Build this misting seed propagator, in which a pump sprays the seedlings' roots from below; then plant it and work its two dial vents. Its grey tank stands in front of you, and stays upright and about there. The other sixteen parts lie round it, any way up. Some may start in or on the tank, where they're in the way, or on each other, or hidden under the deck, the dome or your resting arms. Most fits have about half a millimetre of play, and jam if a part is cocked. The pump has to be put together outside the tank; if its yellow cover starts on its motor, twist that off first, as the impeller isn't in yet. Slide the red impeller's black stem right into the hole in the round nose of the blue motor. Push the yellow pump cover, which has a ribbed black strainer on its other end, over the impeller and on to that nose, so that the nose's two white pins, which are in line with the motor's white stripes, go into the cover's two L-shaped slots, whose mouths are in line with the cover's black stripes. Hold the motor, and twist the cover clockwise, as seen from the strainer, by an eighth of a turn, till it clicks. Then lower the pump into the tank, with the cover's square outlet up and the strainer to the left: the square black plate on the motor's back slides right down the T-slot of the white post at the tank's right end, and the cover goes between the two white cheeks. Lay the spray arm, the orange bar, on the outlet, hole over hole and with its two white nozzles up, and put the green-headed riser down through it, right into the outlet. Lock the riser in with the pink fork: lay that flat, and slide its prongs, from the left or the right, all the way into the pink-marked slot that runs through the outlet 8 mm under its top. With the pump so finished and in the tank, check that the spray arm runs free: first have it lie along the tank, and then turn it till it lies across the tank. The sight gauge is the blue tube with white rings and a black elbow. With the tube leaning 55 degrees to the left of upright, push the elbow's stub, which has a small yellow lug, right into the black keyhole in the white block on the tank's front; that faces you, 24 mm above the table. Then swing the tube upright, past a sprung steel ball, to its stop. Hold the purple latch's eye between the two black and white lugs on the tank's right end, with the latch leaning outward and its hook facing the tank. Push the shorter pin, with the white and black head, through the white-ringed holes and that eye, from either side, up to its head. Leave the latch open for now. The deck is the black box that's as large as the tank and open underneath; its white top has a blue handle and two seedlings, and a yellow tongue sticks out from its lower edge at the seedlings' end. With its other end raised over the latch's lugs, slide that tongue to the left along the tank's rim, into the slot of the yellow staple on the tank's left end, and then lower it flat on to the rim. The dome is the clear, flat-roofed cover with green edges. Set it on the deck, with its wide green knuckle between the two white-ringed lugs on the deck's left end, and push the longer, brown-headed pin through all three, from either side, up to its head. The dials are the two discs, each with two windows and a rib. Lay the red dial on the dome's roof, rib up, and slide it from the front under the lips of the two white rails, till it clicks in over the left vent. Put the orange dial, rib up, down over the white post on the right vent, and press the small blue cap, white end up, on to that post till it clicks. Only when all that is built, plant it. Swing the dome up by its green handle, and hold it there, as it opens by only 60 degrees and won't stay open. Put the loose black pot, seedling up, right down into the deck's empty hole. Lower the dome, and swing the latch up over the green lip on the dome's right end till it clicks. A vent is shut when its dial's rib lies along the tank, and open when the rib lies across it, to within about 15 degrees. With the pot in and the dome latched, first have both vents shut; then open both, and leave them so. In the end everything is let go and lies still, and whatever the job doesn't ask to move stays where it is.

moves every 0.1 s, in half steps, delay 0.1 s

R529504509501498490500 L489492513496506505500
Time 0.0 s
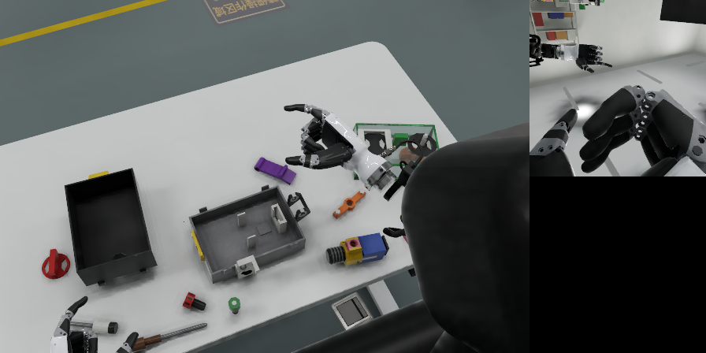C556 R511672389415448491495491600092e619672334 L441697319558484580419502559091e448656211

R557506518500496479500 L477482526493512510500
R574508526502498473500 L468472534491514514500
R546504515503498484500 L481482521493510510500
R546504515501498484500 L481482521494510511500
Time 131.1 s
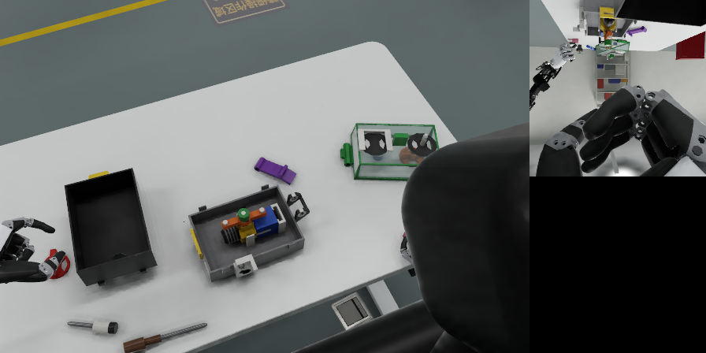C556 R574734375475581552411502454028e643656320 L420680343581528551447500585039e430650236

R499508497
R498508499
R499510502
R498514499
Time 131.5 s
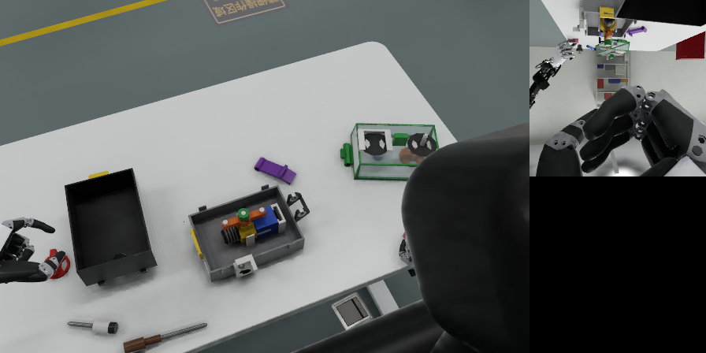C556 R574736374475581552411502454028e642657319 L420680343581528551447500585039e430650236

R497510501500502500474
R499506502500502500474
R501502503500500500495
R501500503500500500495e501506492
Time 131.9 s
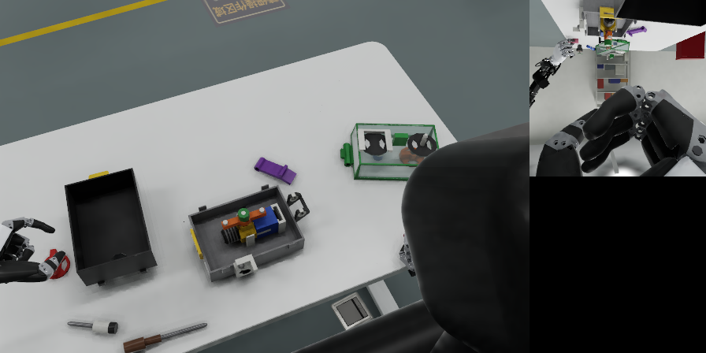C556 R574738374475581552411502454008e642659319 L420680343581528551447500585039e430650236

R500500500500500500495e501506492
hold
hold
hold
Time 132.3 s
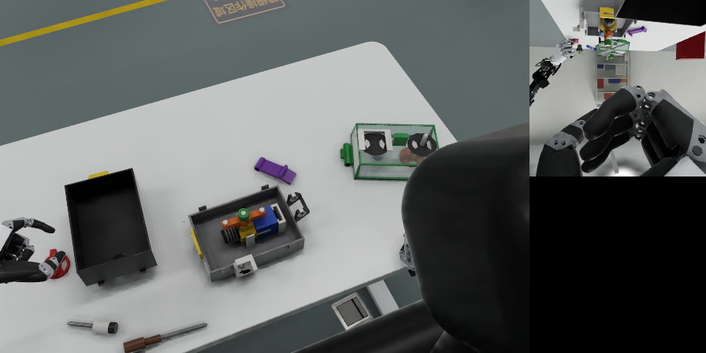C556 R574738375475581552411502454008e642659319 L420680343581528551447500585039e430650236

hold
R494472498503498499495 L524504504494508504500
R487442496505496497495 L548508507489516509500
R485428500507494498495 L558504510488520511500
R467448491514488494495 L561504511489522513500
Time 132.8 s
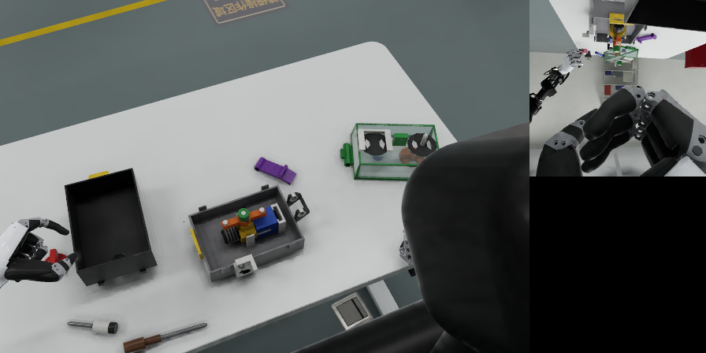C556 R573731374475581553412504453008e644655319 L426682343584534543453503588039e429650238

R447466487520482490495 L567506513487524515500
R452478487514486494495 L553500511491518510500
R453476489516486495495e497510497 L556498514493520510500
R444478486521482492495 L567506513487524513500
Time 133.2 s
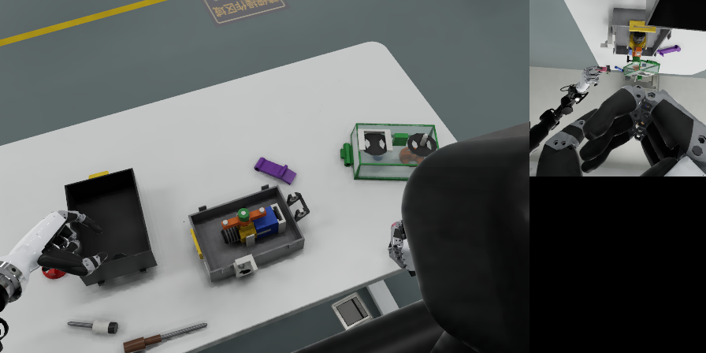C556 R564725371474576559418515445008e645652319 L438684344585544528465508593039e428649242

R449478488516486495495 L556498514491520510500
R449478488516486495495 L556496516492520512500
R442478485521482492495 L567506513489522513500
R449478488516484495495 L561498513493520510500
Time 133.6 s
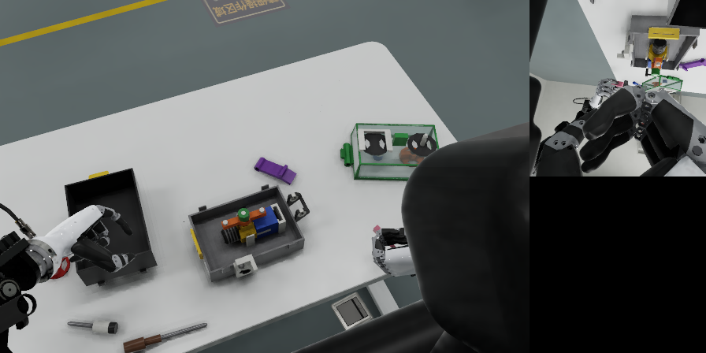C556 R553721368471568567428530438008e643654320 L451687346583555508480516597039e427649251

R449478488516484495495 L558498515493520510500e495482547
R442478485520482492495 L567504513487522513500e496476558
R449478488516486495495 L551492517493518510500
R449476488516486495495 L557492518494520511500
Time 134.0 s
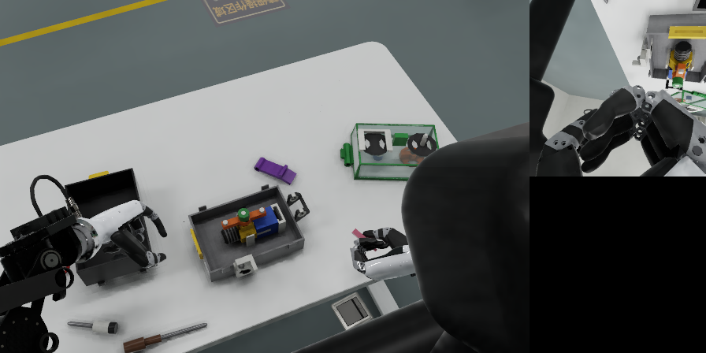C556 R543718365467562571437541434008e641657323 L462688348579561493491523597040e427647261

R442476483521482492495 L569506514487524513500
R448476485516484497495 L563500514491520510500e506472561
R450478486516484495495 L562496518493520510500e507462563
R442478483520482492495 L559494519491522514500
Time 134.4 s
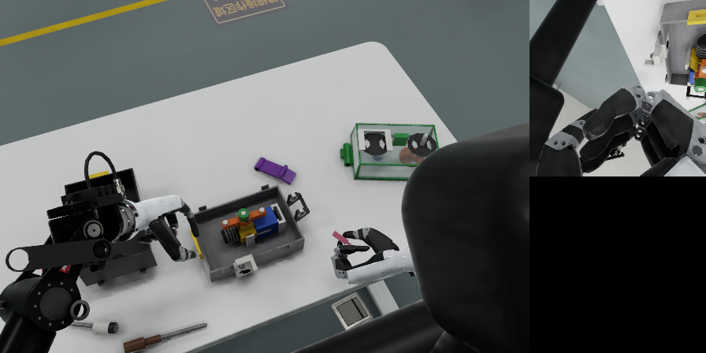C556 R534715363463555575447554434008e637661326 L473691349572566477502532595040e430645272

R448478485516484495495 L558494517493520510500
R448478485516484495495 L563500514493520510500
R442476483520482492495 L569506514487524513500e536462577
R449476483516484495495 L565502513491522510500e531456567
